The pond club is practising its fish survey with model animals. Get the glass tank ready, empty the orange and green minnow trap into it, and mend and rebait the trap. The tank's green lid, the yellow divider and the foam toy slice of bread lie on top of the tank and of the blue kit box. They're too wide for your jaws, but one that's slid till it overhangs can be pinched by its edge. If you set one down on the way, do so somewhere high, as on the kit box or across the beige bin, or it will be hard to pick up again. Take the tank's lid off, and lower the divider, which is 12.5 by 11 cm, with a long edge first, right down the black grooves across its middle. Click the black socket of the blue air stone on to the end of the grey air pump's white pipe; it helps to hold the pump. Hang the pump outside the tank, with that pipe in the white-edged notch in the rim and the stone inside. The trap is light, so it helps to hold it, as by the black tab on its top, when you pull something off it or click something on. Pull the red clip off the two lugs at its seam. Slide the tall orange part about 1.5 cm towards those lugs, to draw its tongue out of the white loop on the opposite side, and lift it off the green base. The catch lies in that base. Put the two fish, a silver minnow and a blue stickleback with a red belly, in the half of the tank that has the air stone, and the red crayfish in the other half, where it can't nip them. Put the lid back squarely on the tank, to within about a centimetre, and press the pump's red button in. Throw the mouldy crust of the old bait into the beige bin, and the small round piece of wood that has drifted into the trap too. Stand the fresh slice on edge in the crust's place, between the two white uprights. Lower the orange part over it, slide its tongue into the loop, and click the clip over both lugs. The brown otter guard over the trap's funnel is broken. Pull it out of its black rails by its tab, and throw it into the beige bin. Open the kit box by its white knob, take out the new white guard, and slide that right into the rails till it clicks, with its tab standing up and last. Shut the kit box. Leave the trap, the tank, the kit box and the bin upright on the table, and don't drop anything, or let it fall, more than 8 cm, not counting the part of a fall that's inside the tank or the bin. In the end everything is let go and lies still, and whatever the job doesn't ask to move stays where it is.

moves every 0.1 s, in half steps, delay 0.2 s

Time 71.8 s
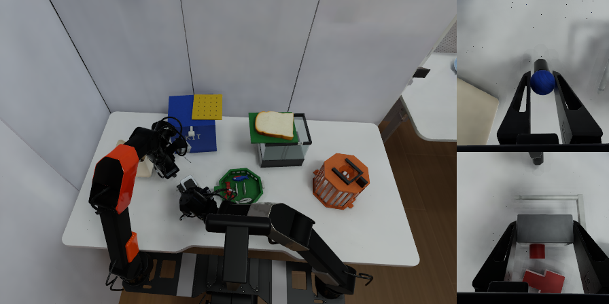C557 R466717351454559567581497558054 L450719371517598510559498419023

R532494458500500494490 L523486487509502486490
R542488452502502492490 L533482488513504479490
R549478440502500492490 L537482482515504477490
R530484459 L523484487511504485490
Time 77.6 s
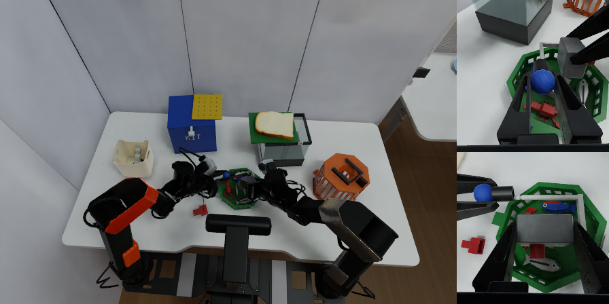C557 R517711361447554565585537539054 L502707363585531543546498411023

R490494494500494504490 L518504505
R488492493500494504490 L520504507
R484492491500492504490 L516502503
R479490489500490506490 L512500501
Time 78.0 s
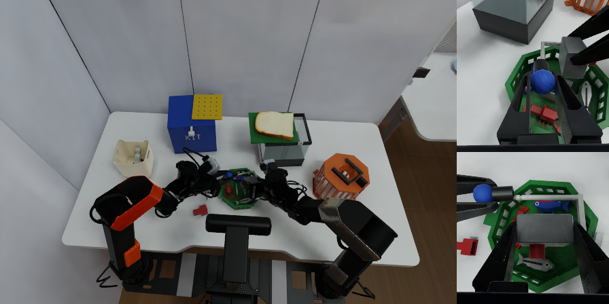C557 R519713362449555566586536536054 L504709365584532543546498411023

R475486489502490506490 L508496500
R475486489502490506490 L508496500
R475486489502490506490 L508496500
R475486489502490506490 L502496496500502500490
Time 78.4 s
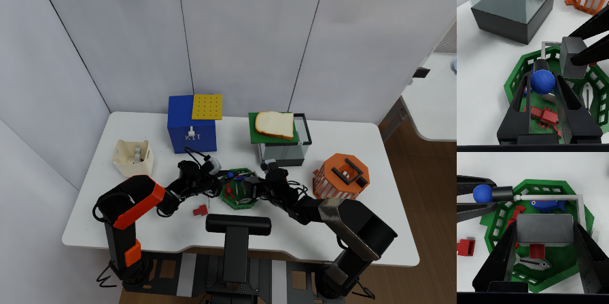C557 R520713362450556566587535535054 L505709365584533543546498411023

R475484489502490506490 L498496494
R475484489502490506490 L492494492502504500490
R477484489502490506490 L492494494
R480484491502492506490 L496496496
R484484493504494506490 L500496500
R486486495504494504490
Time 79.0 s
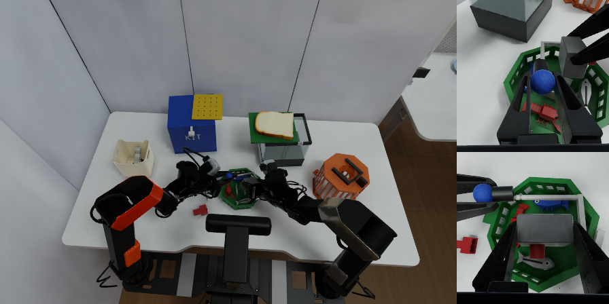C557 R518713361449556565586536536054 L504709364584533543546498411023

R486486495502494504490
R486486495502494504490
R486486495502494504490
R486486495502494504490
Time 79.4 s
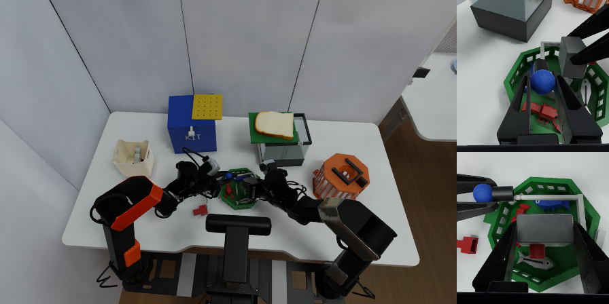C557 R518713361449556565586536537054 L504709364584533543546498411023

R486486495504494504490
R486486495504494506490 L484490493
R486486495504494506490 L471484485
R488488495502496504490 L475484487
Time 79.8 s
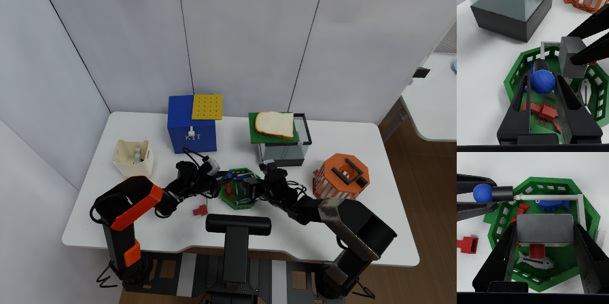C557 R518713361448556565586536537054 L504709364584533543546498411023

R498492500 L475484489
R504498504 L475486489
R508504504 L475492489
R508508504 L478486493
